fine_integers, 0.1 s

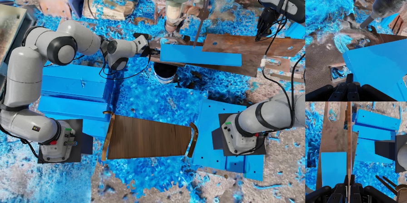R 398 -561 258, -28 3 -96, -96 9 28, 6. L 475 -75 16, 28 -69 -67, -47 -70 53, 0. Camera -175 -17 1163, 28 -1 -96, -4 -100 0
39847,-56058,25828,19719,-21742,-3121,637,47504,-7524,1553,23309,-4652,5815,0

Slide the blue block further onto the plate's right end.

39849,-56069,25827,19715,-21740,-3114,5,46814,-11530,1627,23017,-4701,5962,0
